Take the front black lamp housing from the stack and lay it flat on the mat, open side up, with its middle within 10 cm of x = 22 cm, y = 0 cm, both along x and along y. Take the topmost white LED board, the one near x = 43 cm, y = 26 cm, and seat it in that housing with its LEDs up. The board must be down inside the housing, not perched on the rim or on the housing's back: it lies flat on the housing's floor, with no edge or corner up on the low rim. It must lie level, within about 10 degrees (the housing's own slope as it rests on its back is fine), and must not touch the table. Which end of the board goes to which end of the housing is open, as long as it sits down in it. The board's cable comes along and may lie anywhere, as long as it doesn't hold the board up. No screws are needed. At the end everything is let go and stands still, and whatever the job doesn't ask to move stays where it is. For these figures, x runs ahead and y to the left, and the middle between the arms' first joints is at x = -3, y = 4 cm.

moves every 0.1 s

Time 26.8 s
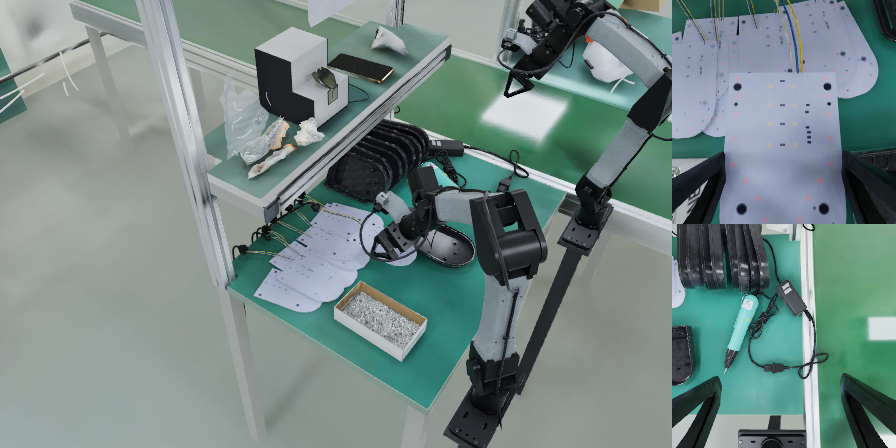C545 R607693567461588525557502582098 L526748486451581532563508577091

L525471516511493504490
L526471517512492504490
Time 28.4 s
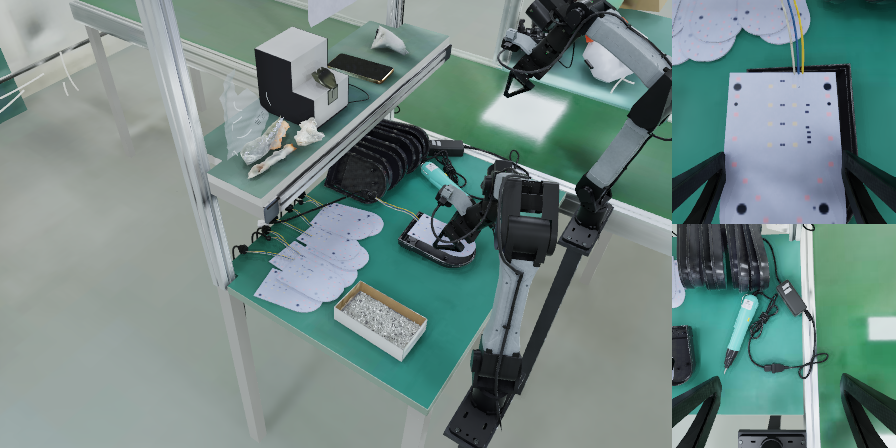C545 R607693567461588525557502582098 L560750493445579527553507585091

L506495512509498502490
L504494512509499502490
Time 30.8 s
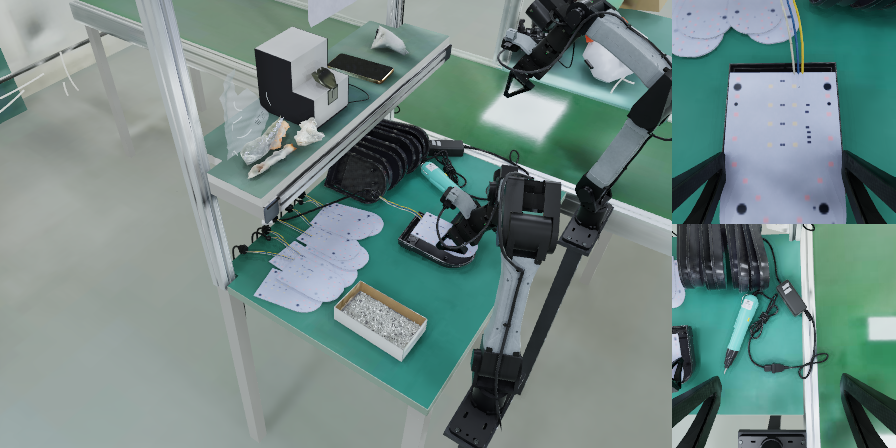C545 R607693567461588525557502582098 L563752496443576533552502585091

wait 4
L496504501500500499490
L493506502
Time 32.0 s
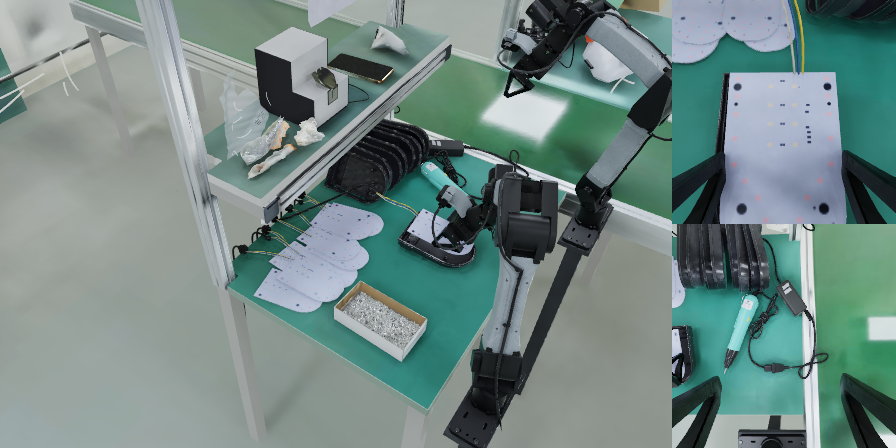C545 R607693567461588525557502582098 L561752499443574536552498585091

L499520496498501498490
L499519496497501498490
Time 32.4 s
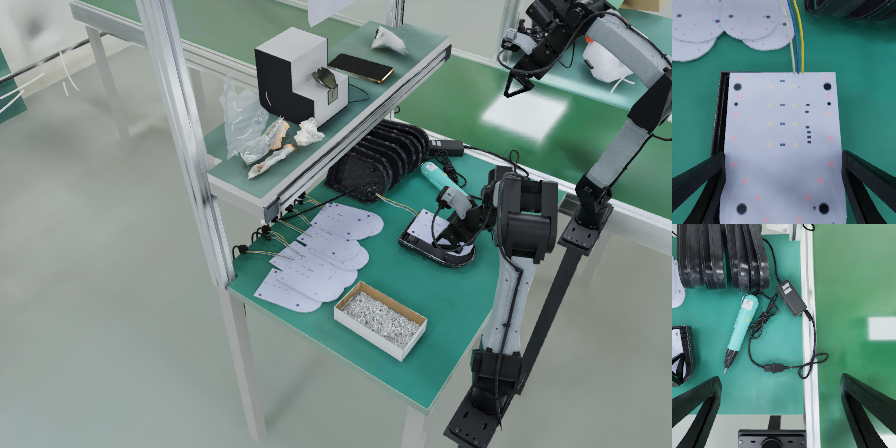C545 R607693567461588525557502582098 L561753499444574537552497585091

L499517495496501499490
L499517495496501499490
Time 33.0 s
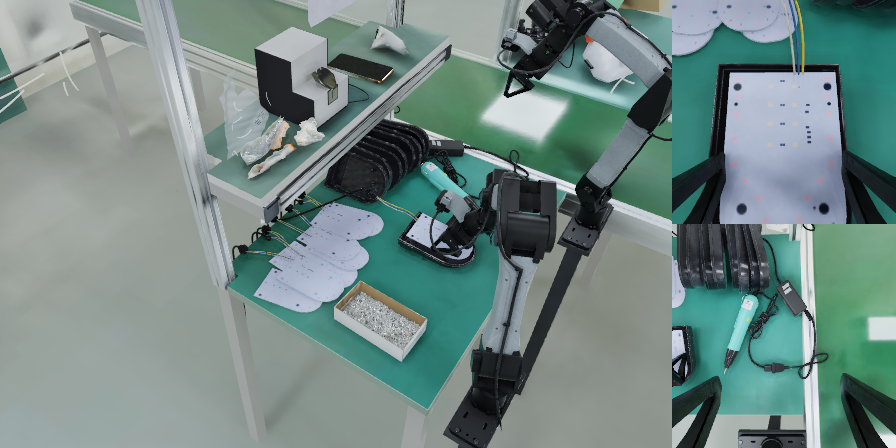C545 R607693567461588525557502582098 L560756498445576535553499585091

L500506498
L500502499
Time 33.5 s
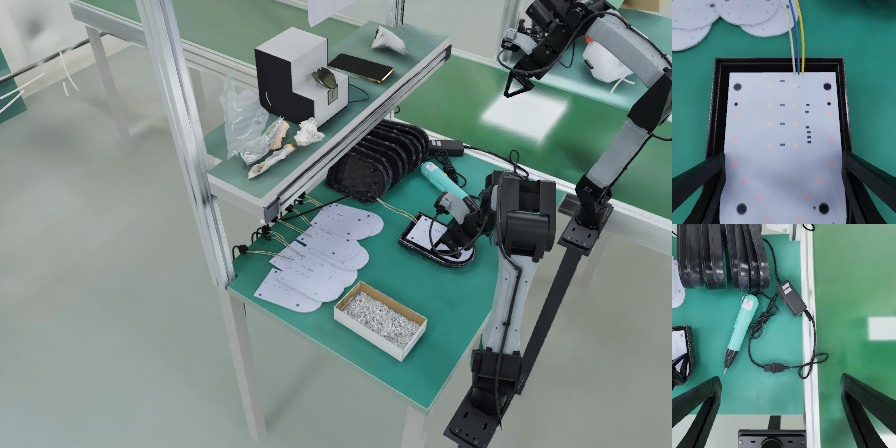C545 R607693567461588525557502582098 L561757498445576535553499585091

L499499500500500500514
L499499500500500500508
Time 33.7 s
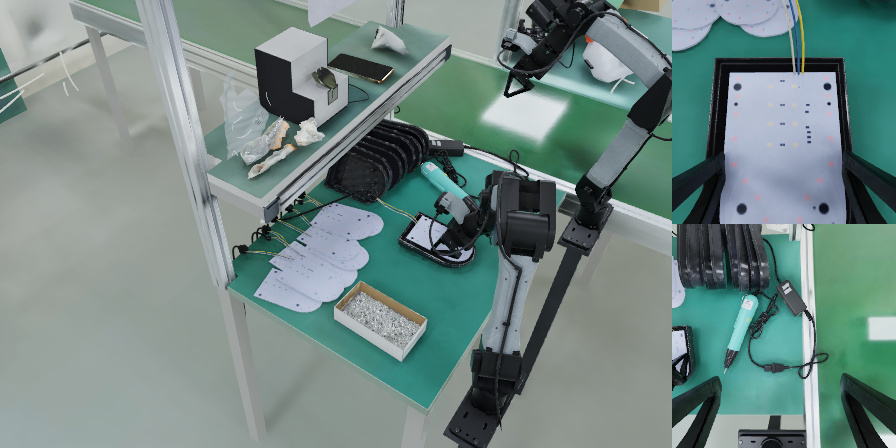C545 R607693567461588525557502582098 L560757498445576535553499585094

L499500499500500501506
L500499500
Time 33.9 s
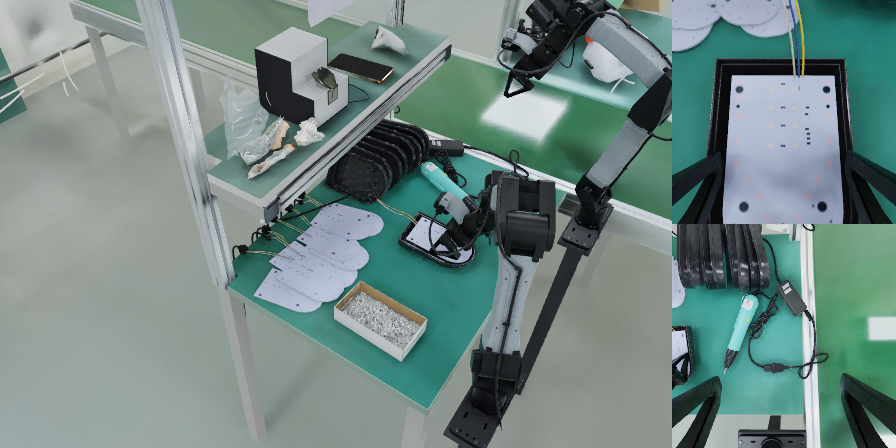C545 R607693567461588525557502582098 L560757498445576535553499585097

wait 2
L501493500
L501487500
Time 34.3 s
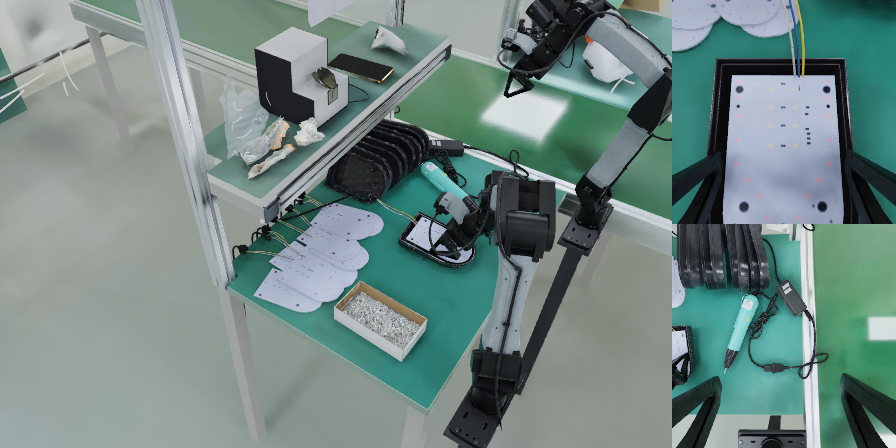C545 R607693567461588525557502582098 L560757498445576534553500585097

L502473499
L503457500
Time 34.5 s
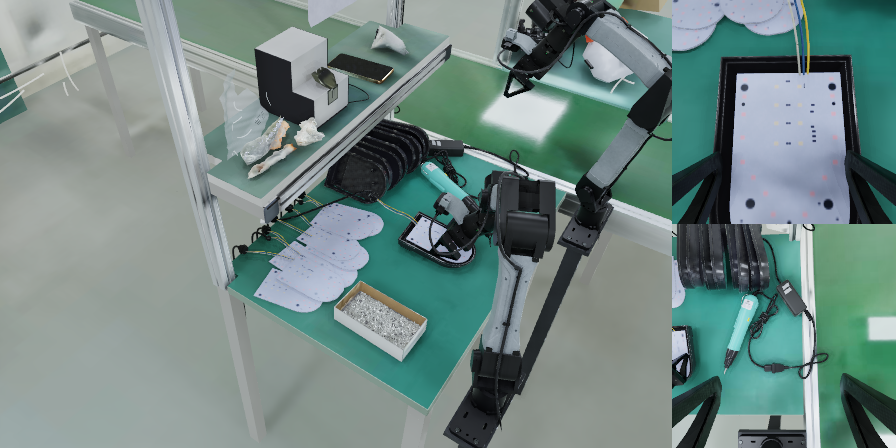C545 R607693567461588525557502582098 L560757497445577533553502585097

L507444500
L510436497504500500500
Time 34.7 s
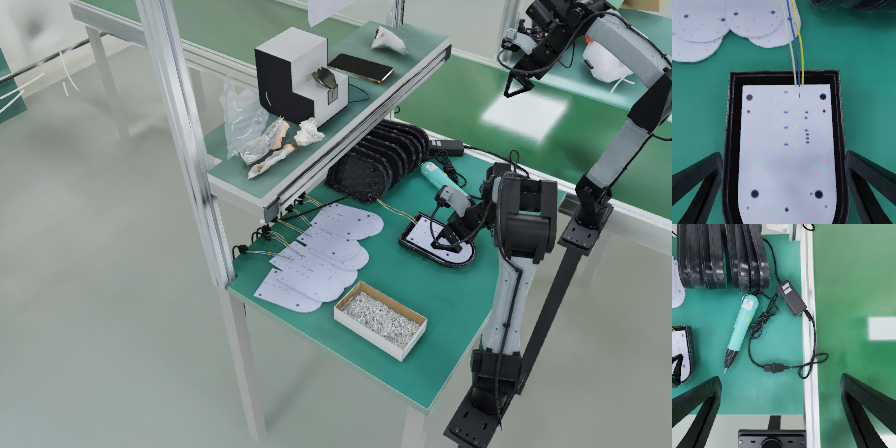C545 R607693567461588525557502582098 L560750497445577533553501585097

L510445494503500500500
L509458492
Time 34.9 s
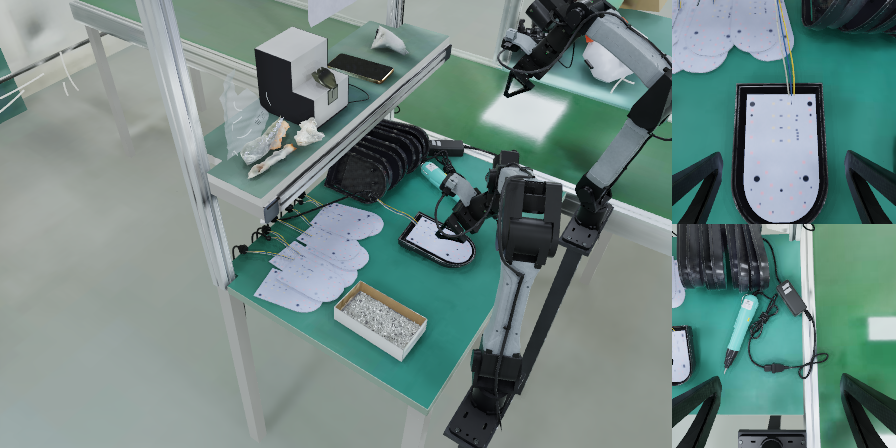C545 R607693567461588525557502582098 L562743498445576535553500585097

L505474492
L502483494
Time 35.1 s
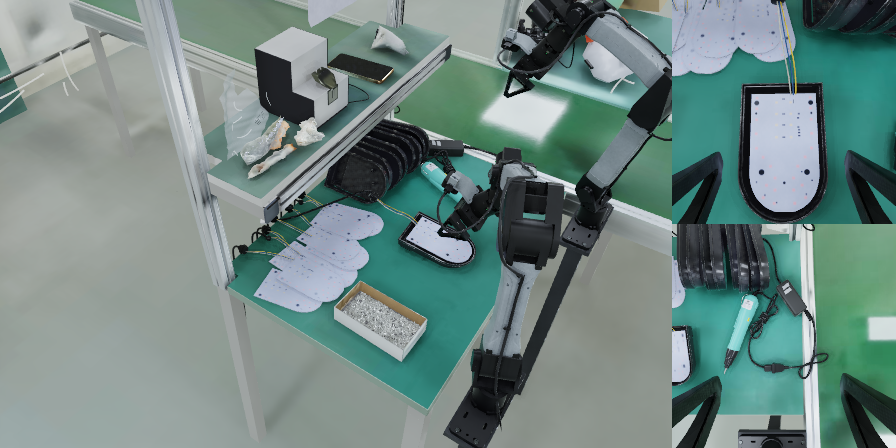C545 R607693567461588525557502582098 L563741496445577533553502585097

L502485497
L502484500504499500500
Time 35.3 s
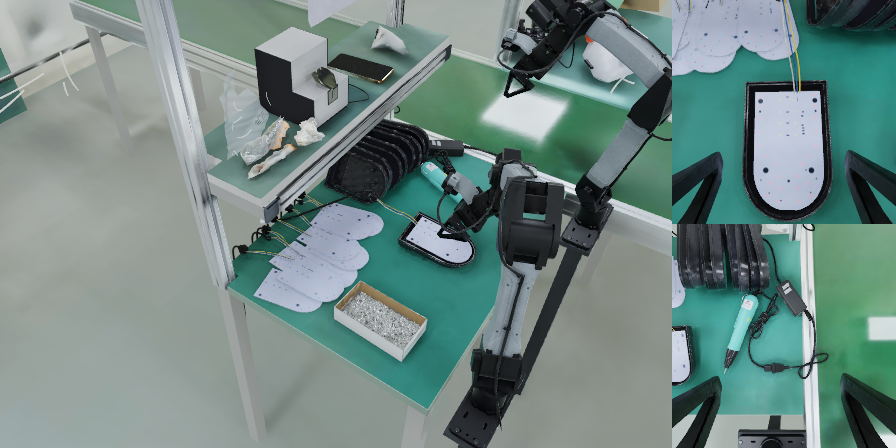C545 R607693567461588525557502582098 L562741495445577532553503585097

L503483501504499500500
L503483502505499500500
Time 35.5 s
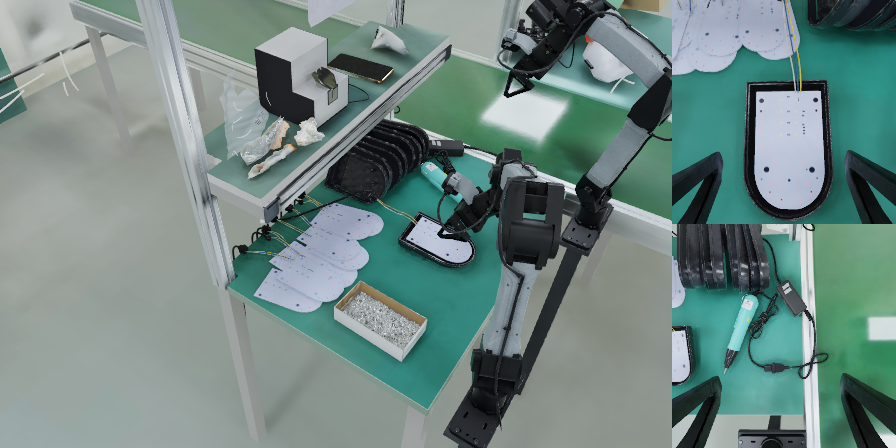C545 R607693567461588525557502582098 L563740495445577532553503585097

L502484502505500500500
L501488502504500500500
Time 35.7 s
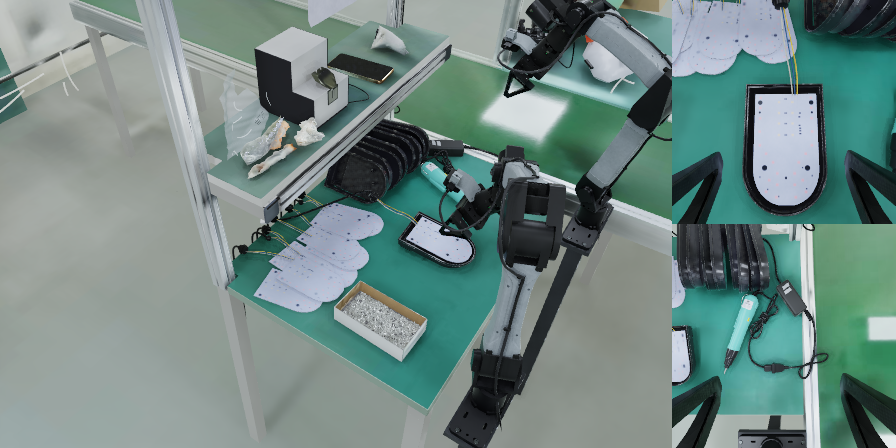C545 R607693567461588525557502582098 L563738495445576534553500585097

L500494501
hold
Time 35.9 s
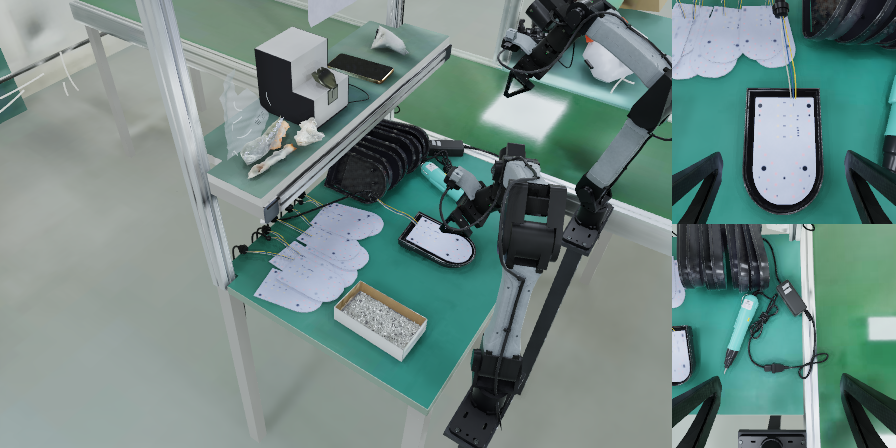C545 R607693567461588525557502582098 L563736496445576535552499585097

L500503500
L500503500
L500502500
L500503500
L500503500
L500502500
L500503500
L501502500
L501502500
L500502500
L500502500
L500502500
L500502500
L500502500
L500502500
L500502500
L500502500
L500502500
L500502500
L500502500
L500502500
L500502500
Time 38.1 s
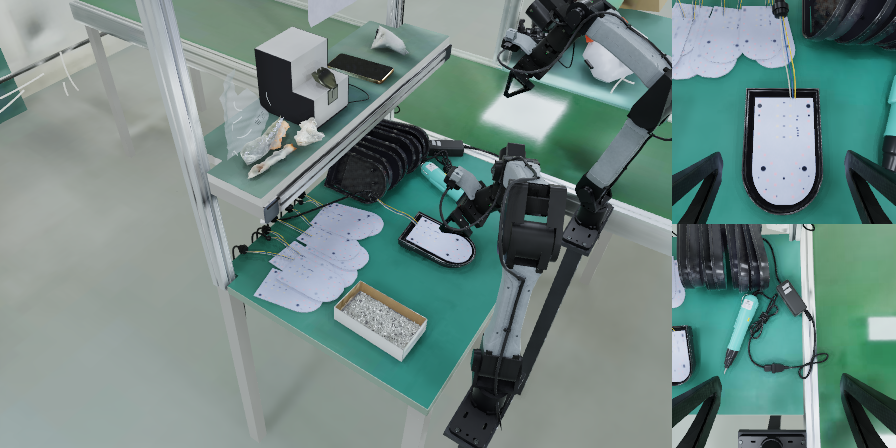C545 R607693567461588525557502582098 L563736496445576535552499585097

hold
hold
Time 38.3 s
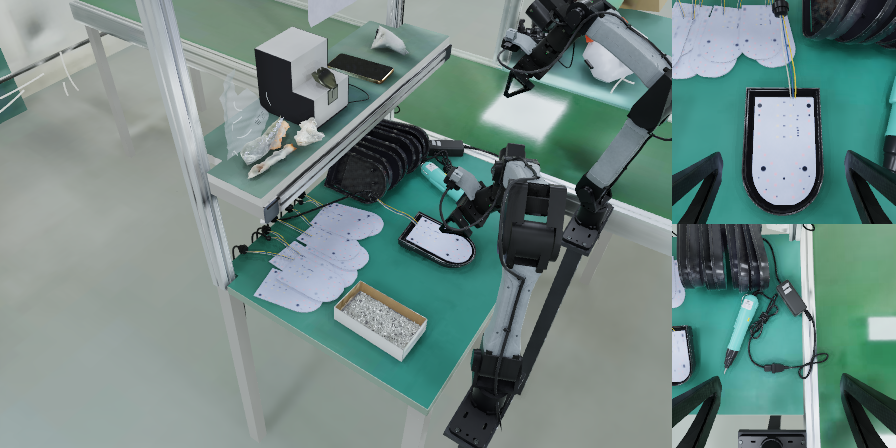C545 R607693567461588525557502582098 L563737496445576535552499585097

hold
hold
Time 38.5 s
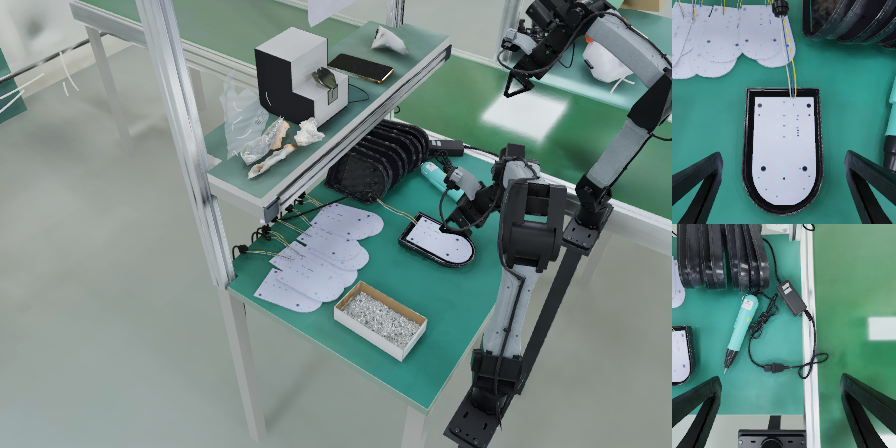C545 R607693567461588525557502582098 L563737496445576535552499585097

done
